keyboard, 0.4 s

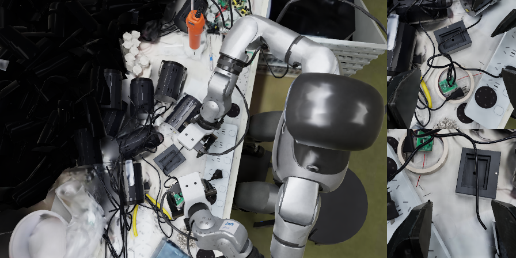R -9 964 169, -38 79 -49, -76 4 65, 57. L -17 888 56, -27 76 58, 94 9 32, 80. Camera 1061, 0 97 22, 100 0 0

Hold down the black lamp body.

R> a1 r1 w22 k1 z8 L> a3 f6 w13 k1 e4
